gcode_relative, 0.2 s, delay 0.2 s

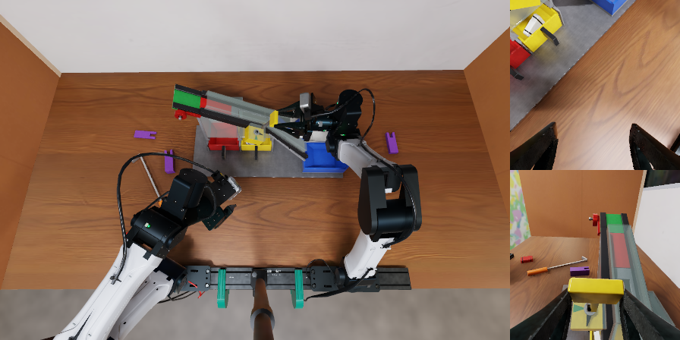R 421 -49 234, 5 100 -2, 100 -5 2, 39. L 204 92 200, 39 -48 -79, -78 -63 0, 58. Camera 49 9 891, 32 1 -95, 0 -100 -1

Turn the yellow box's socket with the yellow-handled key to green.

T1 G91 G1 X-0.1 Y-0.9 Z-0.4 A-0.1 B0.0 C-0.4 S0.0
T2 G91 G1 X0.3 Y0.0 Z0.0 A0.0 B0.0 C0.0 S58.3
